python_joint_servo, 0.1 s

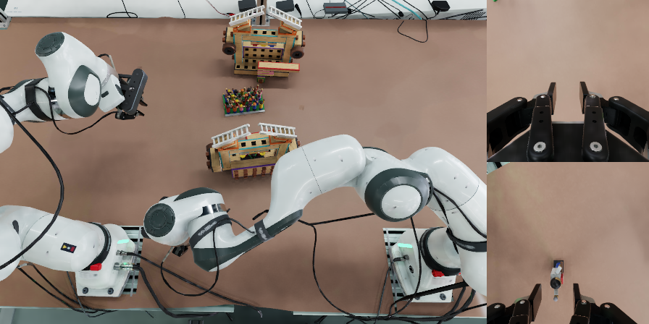R joints 55 67 56 -67 -53 107 45, 30 225 83, 0 -2 -100, 89 -45 1, 40. L joints -15 -18 3 -153 -17 143 105, 418 398 209, 10 -21 -97, -96 25 -16, 31. Camera -49 58 1044, 33 1 -95, 1 -100 -1
right.servo_j([0.966, 1.169, 0.977, -1.164, -0.932, 1.869, 0.792])
right.gripper.move(0.040)
left.servo_j([-0.254, -0.316, 0.046, -2.679, -0.293, 2.498, 1.840])
left.gripper.move(0.031)

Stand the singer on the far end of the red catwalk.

right.servo_j([0.970, 1.222, 0.951, -1.174, -0.966, 1.937, 0.812])
